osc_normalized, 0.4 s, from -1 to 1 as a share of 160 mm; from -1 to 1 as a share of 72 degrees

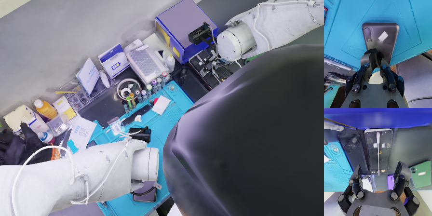R 377 -342 60, 20 -1 -98, -5 -100 0, 96. L 245 70 32, 0 0 -100, -67 -74 0, 0. Camera 159 64 906, 24 -19 -95, -63 -78 0

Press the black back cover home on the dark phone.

[0.000, 0.000, 0.000, 0.000, 0.000, 0.000, -0.59, 0.050, -0.192, 0.001, -0.001, -0.002, -0.001, 1.00]
